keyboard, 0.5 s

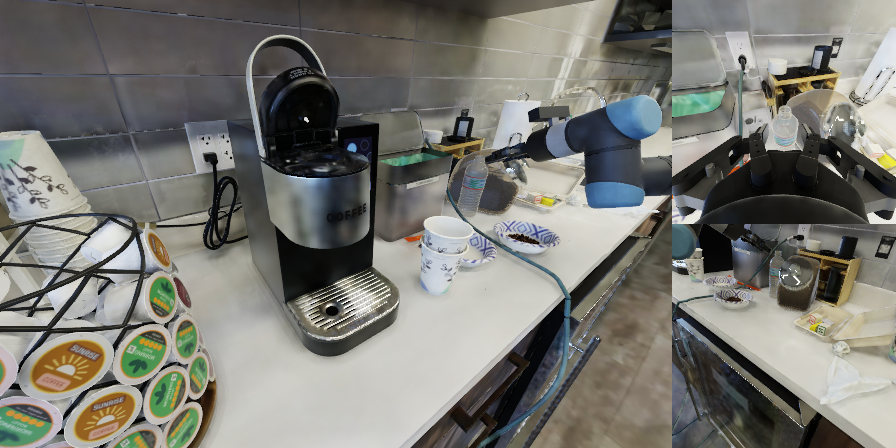R 456 193 743, -25 47 84, 96 0 29, 51. Camera 397, 0 47 88, 100 0 0

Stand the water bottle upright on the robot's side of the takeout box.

> a6 f7 w24 x1
